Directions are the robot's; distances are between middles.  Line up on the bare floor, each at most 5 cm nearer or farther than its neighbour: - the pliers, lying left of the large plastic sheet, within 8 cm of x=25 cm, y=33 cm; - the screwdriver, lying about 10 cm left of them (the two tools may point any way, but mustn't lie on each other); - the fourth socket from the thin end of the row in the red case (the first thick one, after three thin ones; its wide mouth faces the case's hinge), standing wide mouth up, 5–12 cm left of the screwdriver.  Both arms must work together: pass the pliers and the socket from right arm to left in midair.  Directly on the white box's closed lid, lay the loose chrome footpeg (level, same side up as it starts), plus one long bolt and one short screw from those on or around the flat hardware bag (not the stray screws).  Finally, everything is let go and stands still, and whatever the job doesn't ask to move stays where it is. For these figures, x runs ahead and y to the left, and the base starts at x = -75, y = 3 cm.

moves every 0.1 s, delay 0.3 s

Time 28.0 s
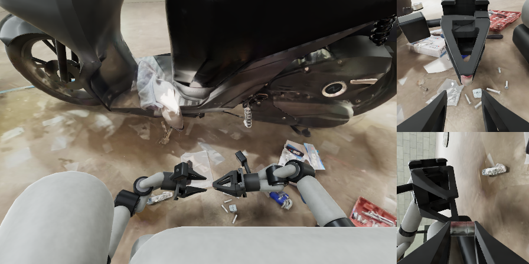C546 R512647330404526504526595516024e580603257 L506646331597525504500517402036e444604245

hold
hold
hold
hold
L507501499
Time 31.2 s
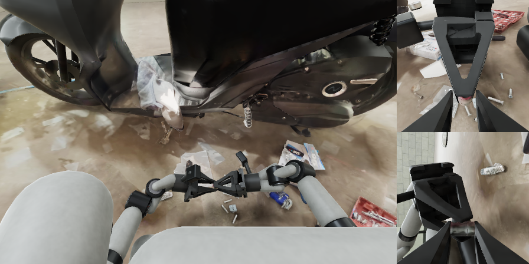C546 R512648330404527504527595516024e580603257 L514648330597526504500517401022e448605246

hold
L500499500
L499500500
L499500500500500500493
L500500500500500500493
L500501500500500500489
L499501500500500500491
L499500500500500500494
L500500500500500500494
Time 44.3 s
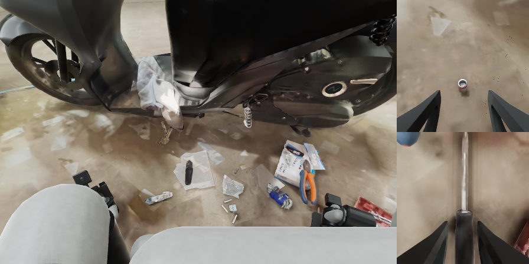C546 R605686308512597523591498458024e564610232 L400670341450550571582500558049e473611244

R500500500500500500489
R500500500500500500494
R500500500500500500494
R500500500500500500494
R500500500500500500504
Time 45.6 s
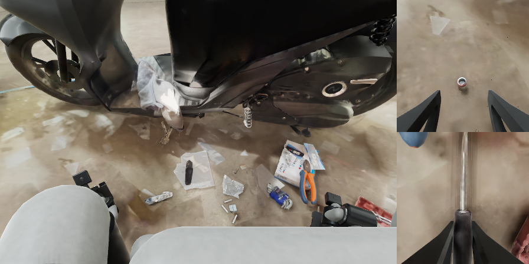C546 R605681309512597523591499459019e564610231 L402670340454553571583497556049e473611242

R481478503503498508500 L513497498500508491500
R478484509504497510500 L515496499501509490500
R473488513504496513500 L519495500501510487500
R478491511504497509500 L512495500501507491500
R479490513504497509500 L513495500501508491500
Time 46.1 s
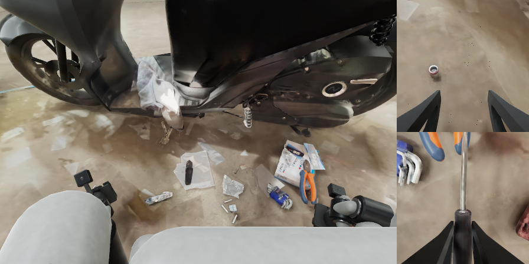C546 R596670309499596528592512461019e563610229 L411669341477558578588479542049e471611238

R472489517506496513500e507499504 L519495500501511488500
R477490514504496510500e508498503 L513495499501508491500
R482492511503496508500 L514495500501508491500
R477492513504496510500 L520494500501510487500
R479492512504497509500 L514495500500508491500
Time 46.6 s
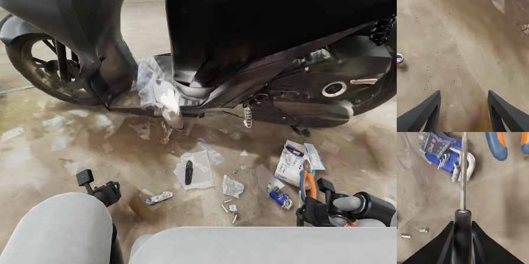C546 R582666316476591535588535469019e563610231 L419667340499560580588462529049e468611235

R478491513504496510500 L514494501501508492500
R472490515505496513500e509498504 L522492502502510488500
R478491512504496510500 L516494501501508490500
R483492511504496507500 L516494501501508490500
R478492513505496510500 L522494501501510487500
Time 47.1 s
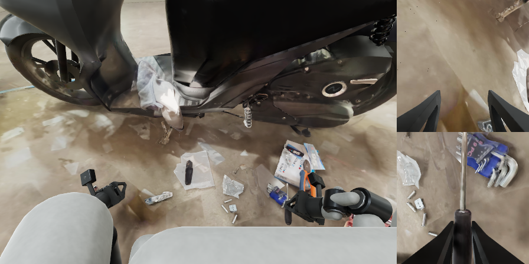C546 R570663322457581539581554477019e565610233 L429665340523557579582445516049e464610234

R479492512504497509500 L517497500500508491500
R479491513504496510500 L518496500500508491500
R474489516506496513500e513497507 L526493501501510487500
R479491512505496509500 L520495501501508490500
R481493510504496508500 L519495501500508490500
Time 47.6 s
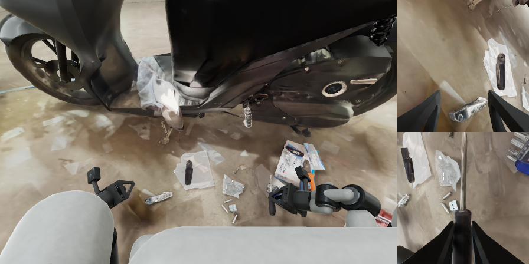C546 R560661328443571542572568484019e568610235 L438663340542551575573432504049e459609235

R477492514504496511500 L526494500500510487500
R479492511504497509500 L521495500501508490500
R479489513505497509500e512496509 L520494500501508490500
R474489515505496512500e514495512 L527493500501510487500
R479493510503496510500 L522494501500508490500
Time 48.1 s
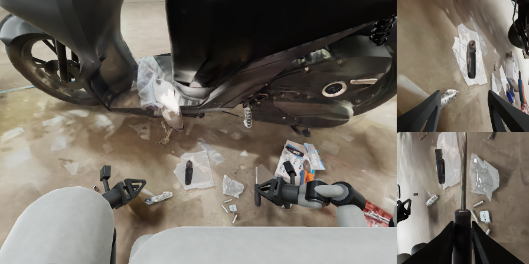C546 R547658334428554543557582494019e572609239 L451660340562539568558419493049e455608237

R482491512504496509500 L522492501501507490500
R476490515506496512500 L528492500501509488500
R479491512505496509500 L524494499500508490500
R483492511504497508500 L522493500500507491500
R479492514505497510500 L526492500501508489500
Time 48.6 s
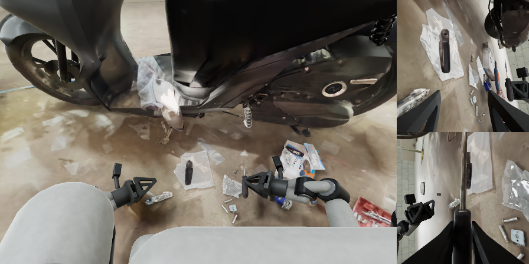C546 R535653341416534542539592504019e575608244 L463658339578525558540410485049e452607240

R478492512504496509500 L529492500501508489500
R480491512504497509500 L528492501500507491500
R480490513505497510500 L529491502501507491500
R477490514505497510500 L537489501501508489500
R485492509503498506500 L522493501500504493500
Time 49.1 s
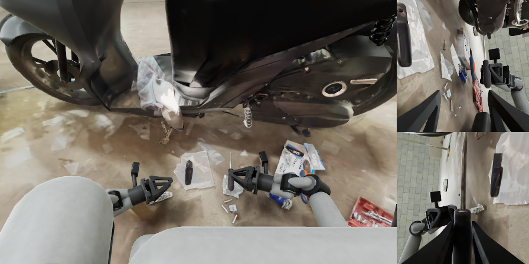C546 R526651346410517539523597512019e575606252 L477655339587512547524405481049e451607244

R486491511504498506500 L520494502500503494500
R481492511504497509500 L527493502501504493500
R476491513504496510500 L535491501501506492500
R484491510504498507500 L534492504501504494500
R493492507503499503500 L529493508501502496500
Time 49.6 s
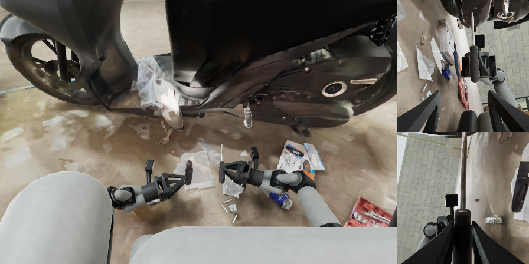C546 R517648351407500536507598518019e573605260 L491651339592500538509403479049e453607248

R498496502 L518497506
L516500507
L515503508
L517501508
L511500505
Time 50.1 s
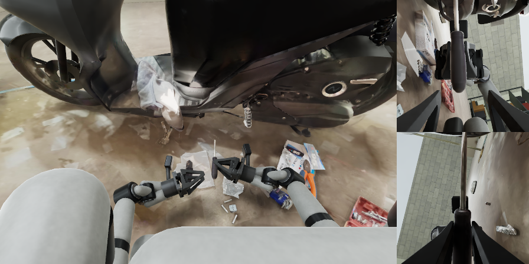C546 R513646354406493534500598521019e571604265 L505648340594492534499403477049e458608252

L507502505
L507502505
L509502505
L508501504
L507502504
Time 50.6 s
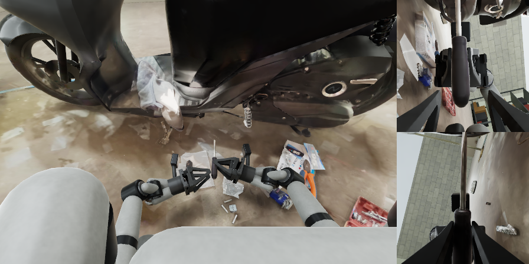C546 R513646353406493534500598521019e571604265 L511647343594492534500403477049e461608253

L507502503
L507502504
L505502503
L502502502500500501494
L500503501500500501494
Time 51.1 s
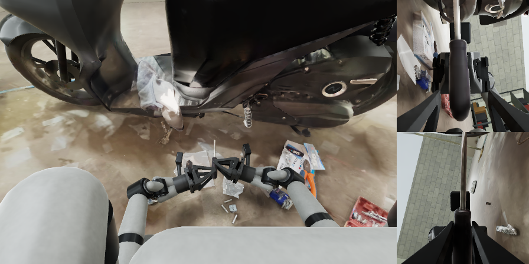C546 R513646353406493534500598521019e571604265 L515647344594491534499403477049e463609254

L500503501500500501488
L500502501500500501488
L500502501500500501488
L500501501500500501488
L500501500499500501488
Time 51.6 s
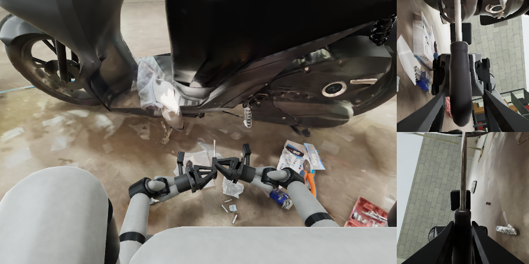C546 R513646353406493534500598521019e571604265 L515647344594492534500403477033e463609255

L500500500500500500488
L500499500500500500488
L500499500500500500494
L500499500500500500494
L500499500500500500494
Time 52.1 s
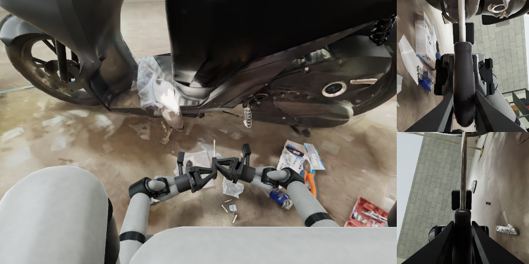C546 R512646353406493534500598521019e571604265 L515648345594493534501403478021e463609255

L500499500500500500504
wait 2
R500500500500500500522
R500500500500500500522
R500500500500500500515
hold
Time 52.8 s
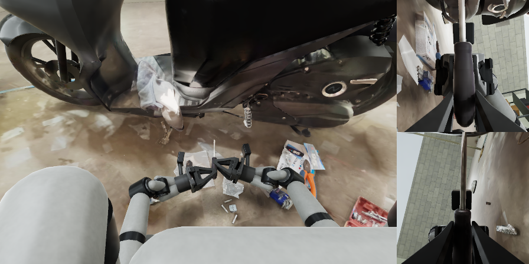C546 R512646353406493534500598522025e571604265 L515648345594493534501403478021e463609255

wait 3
R507500498 L491500497
R514500495 L483501494
R522502493499501497500 L474503493499499504500
R527504495498502494500 L468502495499498508500
R528508495497502490500 L466504496498497513500
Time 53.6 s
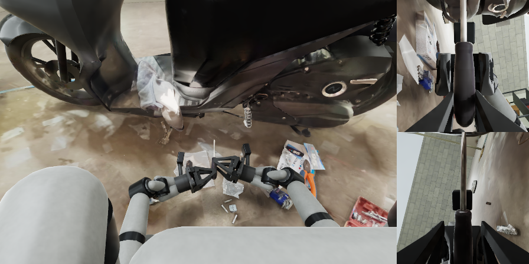C546 R514646353406493533500598522039e572604264 L513649344594495534502402478021e462609254

R528510495495503487500 L464508496497496516500
R522507497496503491500 L474505497498497511500
R522507497497503490500 L475505497498498511500
R525509496496503487500 L470507497498497514500
R522507497496503490500 L472505499499497513500
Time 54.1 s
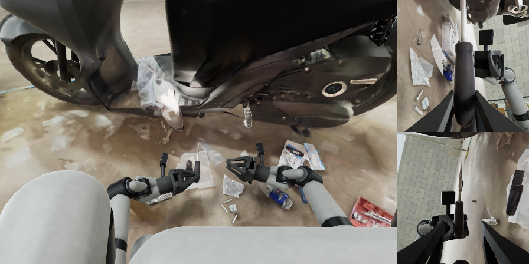C546 R527647353408507538516597520039e577604260 L496652343591514539523404482021e457608249

R523507497496503490500 L472506498498497513500
R526508497496503487500 L470508496497497515500
R523506497497503489500 L473506498498497512500
R523507497497503489500 L472506498498497513500
R525508495495503488500 L468508497497496515500
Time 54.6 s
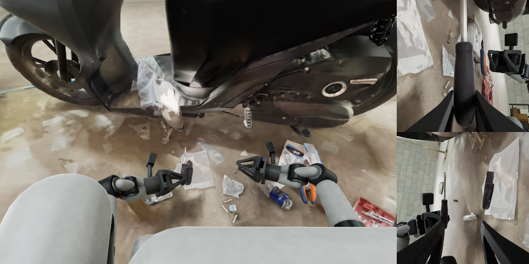C546 R538650353413527542535593514039e580604257 L484655342584535542544411487021e454608246

R521507496496503490500 L472505498498497513500
R523506498497503489500 L471506498498497513500
R525508497496503487500 L469506497498497515500
R522507496496503490500 L472505497498497513500
R524507497496503489500 L471505497498497513500
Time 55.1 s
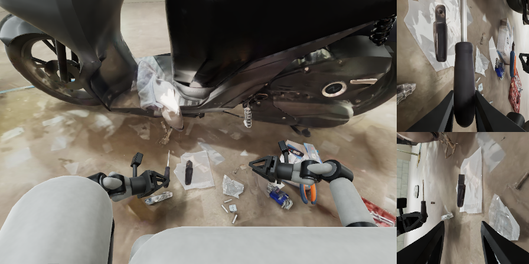C546 R549653353422544545552585508039e581603255 L471658341572554544562422493021e452607244

R527509495496503487500 L468507497497497515500
R524507497497503489500 L472506498498497513500
R524507496496503489500 L471504499498497513500
R527509496495503486500 L467505499498497515500e490496498
R523505498497503489500 L471504498498497513500e490495498
